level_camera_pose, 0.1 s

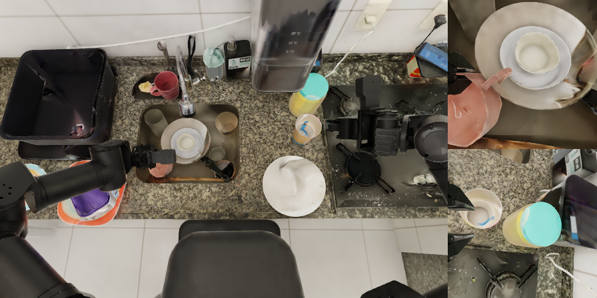R 307 733 331, -19 85 50, 98 13 15, 29. L -278 977 318, 17 91 38, 6 37 -92, 2. Camera 1048, -2 94 33, 100 2 0
R577683333481585550598513515029 L430744330517591538506537408002

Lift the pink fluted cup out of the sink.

R577683333481585550598513515030 L430745329517591538506537407000
